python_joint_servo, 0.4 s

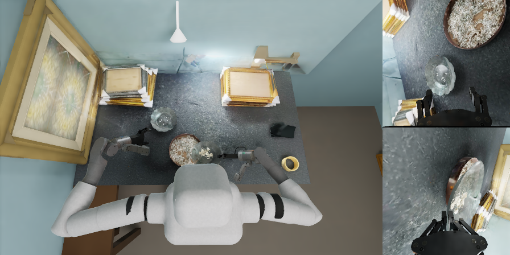R joints -17 53 -16 -109 -77 -53 5, 247 -131 80, 10 76 -64, 2 64 77, 4. L joints 49 72 -33 -117 0 -17 -48, 351 278 198, 38 -55 -74, -77 25 -58, 72. Camera 58 34 1259, 31 0 -95, -2 -100 -1
right.servo_j([-0.303, 0.923, -0.278, -1.906, -1.347, -0.921, 0.087])
right.gripper.move(0.004)
left.servo_j([0.861, 1.262, -0.584, -2.035, 0.007, -0.302, -0.838])
left.gripper.move(0.072)

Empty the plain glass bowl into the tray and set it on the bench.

right.servo_j([0.034, 0.860, -0.589, -1.866, -1.058, -1.077, 0.441])
right.gripper.move(0.000)
